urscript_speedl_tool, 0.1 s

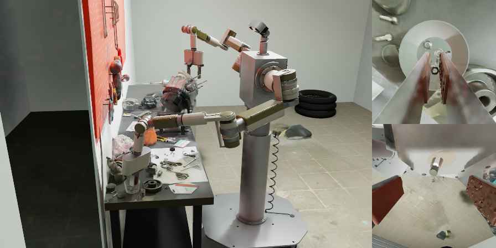R 53 507 2335, 2 100 2, -74 0 68, 84. L -245 824 1453, -17 98 14, 62 -1 78, 10. Camera 867, 0 34 94, 100 0 0

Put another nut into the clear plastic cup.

speedl(in_tool([0.000, 0.000, 0.000, 0.00, 0.00, 0.00]), a=5) # right
rq_move(0) # right
speedl(in_tool([-0.006, 0.020, 0.019, 0.00, 0.00, 0.00]), a=5) # left
rq_move(248) # left
